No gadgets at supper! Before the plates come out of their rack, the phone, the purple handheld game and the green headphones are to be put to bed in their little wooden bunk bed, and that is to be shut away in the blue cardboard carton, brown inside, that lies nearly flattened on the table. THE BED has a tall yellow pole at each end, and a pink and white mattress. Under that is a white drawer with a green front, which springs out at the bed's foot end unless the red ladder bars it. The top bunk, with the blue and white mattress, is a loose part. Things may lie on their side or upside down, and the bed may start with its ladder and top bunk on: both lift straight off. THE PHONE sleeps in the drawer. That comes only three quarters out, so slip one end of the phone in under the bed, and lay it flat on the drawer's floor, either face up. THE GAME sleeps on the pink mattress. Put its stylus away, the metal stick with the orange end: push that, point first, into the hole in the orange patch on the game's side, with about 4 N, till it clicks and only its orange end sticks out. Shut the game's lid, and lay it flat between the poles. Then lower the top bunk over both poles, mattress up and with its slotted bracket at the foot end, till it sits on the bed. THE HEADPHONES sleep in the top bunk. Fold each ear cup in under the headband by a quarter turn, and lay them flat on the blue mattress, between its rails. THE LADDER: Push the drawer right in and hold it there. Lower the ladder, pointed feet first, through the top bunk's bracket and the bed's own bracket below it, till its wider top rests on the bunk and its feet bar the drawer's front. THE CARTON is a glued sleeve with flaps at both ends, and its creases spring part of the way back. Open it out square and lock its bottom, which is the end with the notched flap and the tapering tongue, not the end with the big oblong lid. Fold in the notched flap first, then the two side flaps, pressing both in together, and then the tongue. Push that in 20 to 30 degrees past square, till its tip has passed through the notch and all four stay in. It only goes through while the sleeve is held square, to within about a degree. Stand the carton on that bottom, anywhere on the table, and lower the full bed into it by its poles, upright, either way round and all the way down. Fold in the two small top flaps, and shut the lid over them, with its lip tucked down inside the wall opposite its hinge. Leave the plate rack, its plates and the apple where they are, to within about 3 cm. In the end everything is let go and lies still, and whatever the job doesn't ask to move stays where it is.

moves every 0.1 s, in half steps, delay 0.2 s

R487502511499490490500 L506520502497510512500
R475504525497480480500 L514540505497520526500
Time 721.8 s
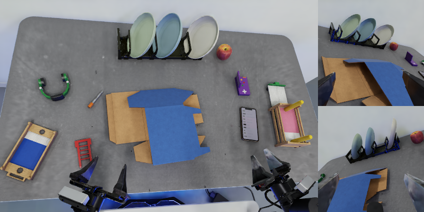C567 R610658276460509591583545532090 L496664267536512593588464471090

R458512540496464468500 L528572503500540542485
R447518549496452458500 L534588502505556550485
R437524555496444452500 L536590504511564555475
R435526559498440452500 L538582506519568555482
R433534561500436452500 L539580514523568555482
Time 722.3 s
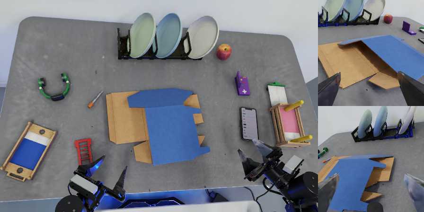C567 R600664286440530574580528553090 L501683268555530578583487446068

R433542561498436452500 L541582518525566555490
R435544561500436456500 L543562526528558545495
R437544559502436460500 L540546534528550537500
R448540547504442468500 L532528532523534523500
R456534536503450476500 L525516523517522513500
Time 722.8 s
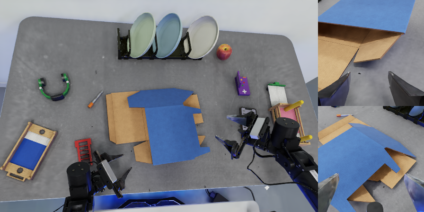C567 R583673304427558535546503589090 L510702274573548550544524413050

R469526520501464484500 L515506513510512507500
R477520511499474490500 L506502504504504502500
R488512503498486496500
R494508498498494500500
R498506496
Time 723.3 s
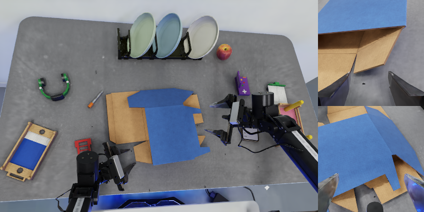C567 R578678309428566521525497597090 L512703276574548548537531412050

R498504498 L502502498
R498504498
R498504498
hold
hold
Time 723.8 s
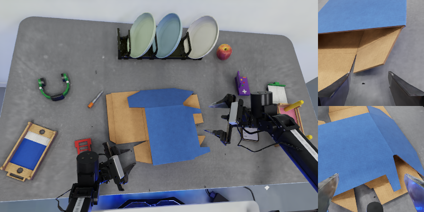C567 R577678309427566520524498597090 L513704276574548548537531412050

hold
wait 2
L520500499
L540502500
L550504507
L551504513
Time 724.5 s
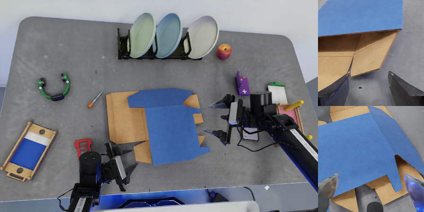C567 R577678309427566519524498597090 L517704275575548546535530411050

L553504515
L553504515502494500500
L543500516502494500500
L533498516502494500500
L515486519502498506486
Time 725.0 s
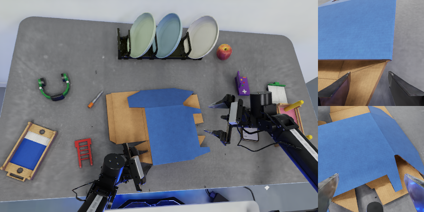C567 R577678309427566519524498597090 L531706276575548545534530411050

L501476522501502510486
L495476524499506514479
L495482520497508516485
L495482520497510516479
L495482522495512516486
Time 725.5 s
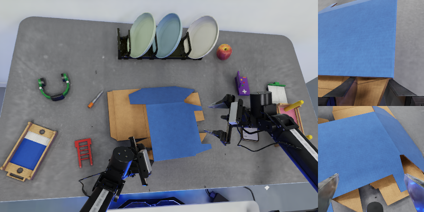C567 R577678309427566519524498597090 L533700282573554543528533410021

L495486522493512514481
L493494520491512514486
L489500515485514511493
L485502515480514509495
L475506511470520504500
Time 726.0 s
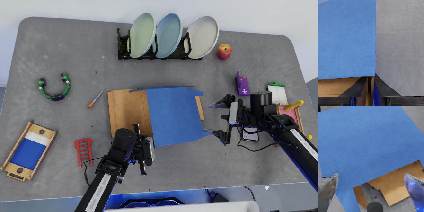C567 R577678309427566519524498597090 L532694289571561536517534408004

L466510506462524502500
L460512502460528502500
L460516496460530504498
L467518488464528506498
L471518486470522506498
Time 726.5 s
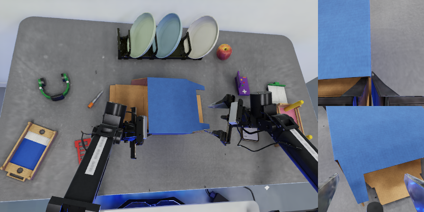C567 R577678309427566519524498597090 L526693297575565508498515401003

L477520481480512509498
L483520479486504509498
L487520481488500509498
L487520483488500509498
L487520483488500509498
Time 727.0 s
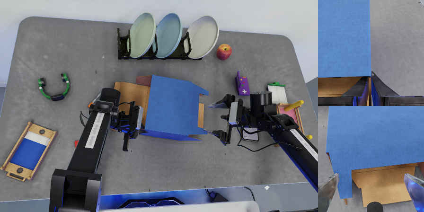C567 R577678309427566519524498597090 L524693298576565496488507401003

L487520483488498509498
L489520483488498509498
L489518485490498509498
L491518488490498509498
L491518488490498509498
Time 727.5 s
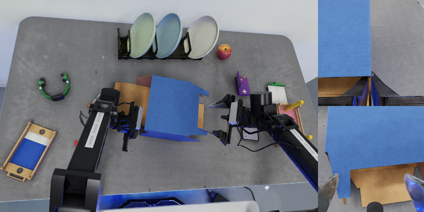C567 R577678309427566519524498597090 L524692297576565495488507401003

L491518488490498509498
L491518488490498509498
L491518488491498510498
L491518488491498510498
L491518490491498510498
L491518490492498508498
L491518490492498508498
L491516490492498508498
L490516491492498508498
L491516490491498510498
L491516490492500508498
R502520506 L492516494487500511498
R503540512500502502500 L494514496483500513498
R493560514501502512500 L492516494485500513498
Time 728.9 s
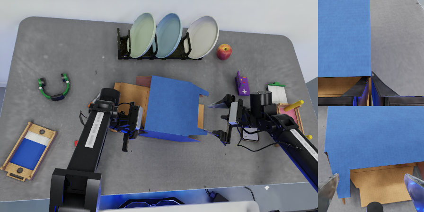C567 R577679309427565519524499597090 L524692297576565493488504401003

R481564511507500520500 L493516490491500512498
R461556512509500526500 L493516490493498510498
R449548513511502527500 L492516492494500508498
R439532515511502525500 L492516492496500508498
R435516515511502525500 L492516492496500508498
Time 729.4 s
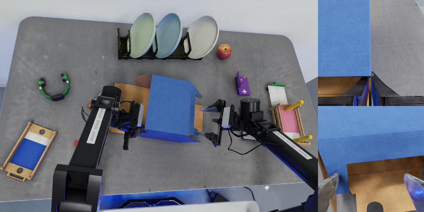C567 R572694310418553520524500597090 L524692297575566491488499401003

R447502513507502518500 L492516492496500508498
R461494510505502512500 L492516494496500508498
R503492518504498504500 L494516494496502508498
R537492526502496498500 L494516494498502508498
R568494544500492494500 L494516494498502508498
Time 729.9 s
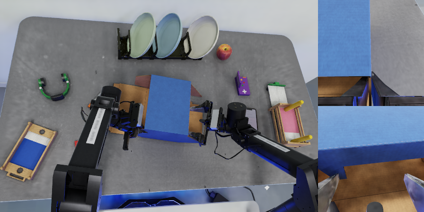C567 R563697313412542522524500597090 L523692297575566491489499401003

R582504550499490490500 L494516494498502508498
R571514564496488492500 L494516494498502508498
R554518575496488496500 L494516494498502508498
R537522566498490498500 L494516494498502508498
R527522551498492500500 L494516494498502508498
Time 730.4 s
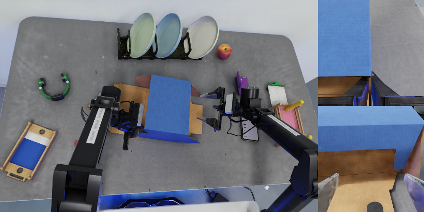C567 R579696331413545518519498598090 L523692297575566491489498401003

R507536524498494500500 L494516494498502508498
R494550506 L494516494498502508498
R483544475 L494516494498502508498
R478530453 L494516494498502508498
R467510440 L494516494498502508498
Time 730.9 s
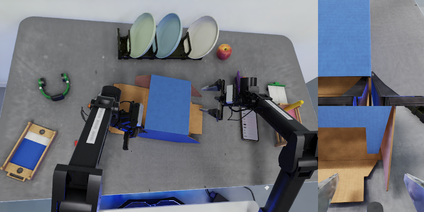C567 R581705336412546514515499599090 L523692297575566491489498401003

R457498438 L494516494498502508498
R441498445 L494516494498502508498
R432498456 L494516494498502508498
R438498469 L494516494498502508498
R449498481 L494516494498502508498
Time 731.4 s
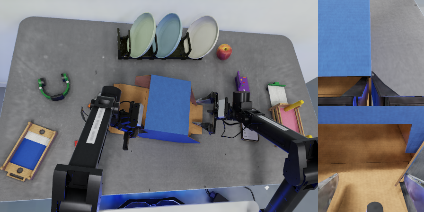C567 R572706322413546515516498599090 L523692297575566491489498401003

R497490482498502504500 L494516494500502508498
R533484476498504502500 L494516494498502508498
R564476471498508502500 L494516496498502508498
R578474468500512500500 L494516496498502508498
R557480445500510500500 L494516496500502508498
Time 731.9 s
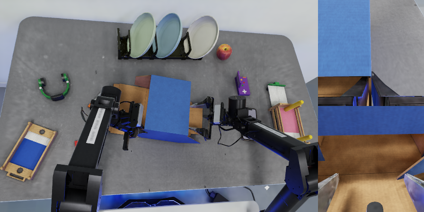C567 R575703316413546518520499598090 L523692297575566490489498401003

R532484428500510500500 L494516496500502508498
R512490429502508500500 L494516496500502508498
R509492440502510500500 L494516496500502508498
R496512468502508498500 L494516496500502508498
R483528489 L494516496500502508498
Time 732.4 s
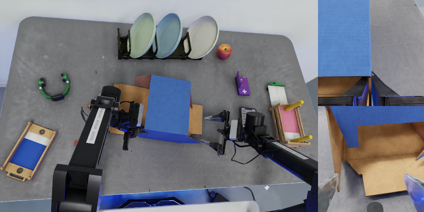C567 R582700301414545523526500597090 L523692297575566490489498401003

R485530523 L494516496498502508498
R492524546 L494516496498502508498
R490512570502516498500 L494516496500502508498
R488506579502528500500 L494516496500502508498
R478502583502530498500 L494516496500502508498
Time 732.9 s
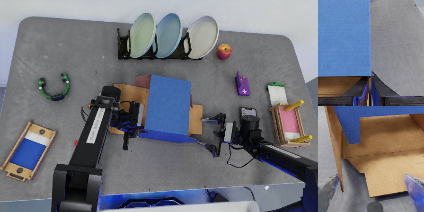C567 R578706306415545526529500596090 L523692297575566490489498401003

R472500579502526498500 L494516496500502508498
R471498559502502500500 L494516496500502508498
R474496539504480502500 L494516496500502508498
R467496514504466506500 L494516496500502508498
R460500496504460508500 L494516496500502508498
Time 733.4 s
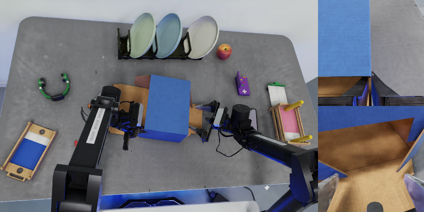C567 R572706322416544531535499594090 L523692297575566491489498401003

R461506484502464506500 L494516496500502508498
R461504480500470506500 L494516496500504508498
R471504476498482506500 L498504494501504514498
R479502475498488506500 L501494490501504518498
R485500473498492506500 L507474486504504532498
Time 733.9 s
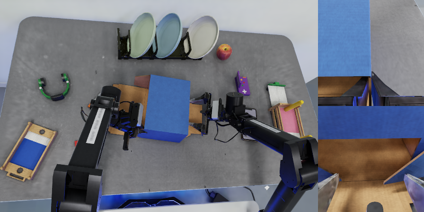C567 R565705322409540514514498599090 L523693296572568489490495401003

R489498475500494506500 L517450487508504536498
R495498480500496508500 L538430492512502543498
R501494488501498510500 L554426495512502547498
R506496492501498510500 L568432497512502547498
R506498494503496512500 L572440498512502545498
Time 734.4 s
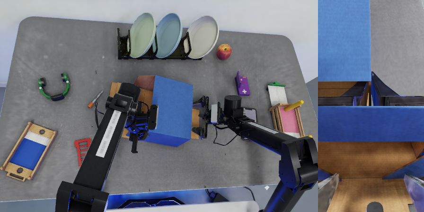C567 R566707319408537513513500599090 L528682292539592491491494401003

R504502494503494512500 L568458497510500539498
R500504492503494510500 L564470497508500532498
R498502494504496508500 L550484501505500520498
R496502494502496508500 L540494502503502512498
R514496491502496504500 L528500505
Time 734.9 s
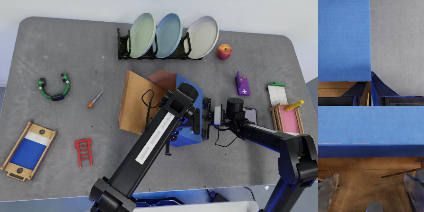C567 R568708319406532513513499599090 L539674291507600496492497400003

R533492490 L522502503502502494498
R551492489500498496500 L520504505501502490498
R557494489500500494500 L522502507501502490498
R561498473498504494460 L522502507501502490498
R566504457498510494460 L522502505501502490498
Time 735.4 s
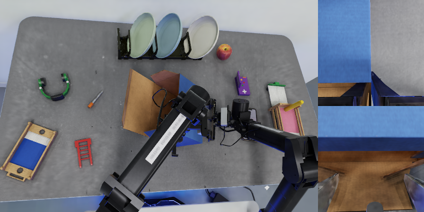C567 R578707317406532513513499599083 L540673291502600497492497400003

R558508455498510494460 L522502505501502490498
R550510463500510494460 L522502505501502490498
R529518475500506496460 L520502505501502490498
R513524487500502496473 L520502505501502490498
R502518494502500498492 L518500503500502492498
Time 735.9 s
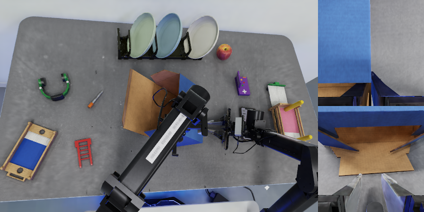C567 R589709309408535519520500598008 L541674291503600497493497400003

R502512496 L510498501500502494498
R502506500 L504496496
R502504500 L502496496
R502504498 L500496496
R502504498 L498496496
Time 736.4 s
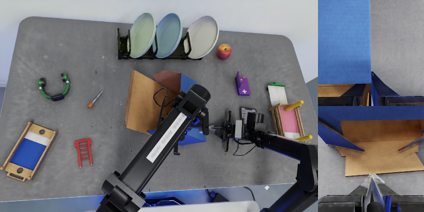C567 R589710309408535519519499598000 L543675292506600497492498400003

L498496496
L498496496
L498496496
L498496496
L496498498
hold
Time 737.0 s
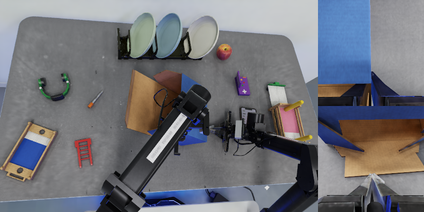C567 R589711308408536519520499598000 L543674292507600497491498400003

hold
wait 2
R504504492 L492508500500500494498
R511508487500496498500 L484516499501500488498
R509504490 L482516503501500484498
R502500496 L482516507501500482498
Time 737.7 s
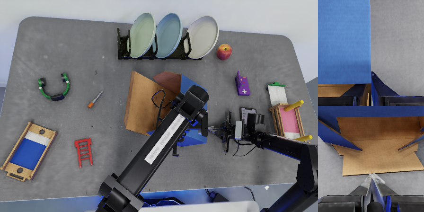C567 R591712307409537518519499598000 L541676291512599497491498400003

L482518509501500482498
L482518509501500482498
R486496499 L486518509501500484498
R474496501 L488516509501502486498
R470494502 L494510508502502492498
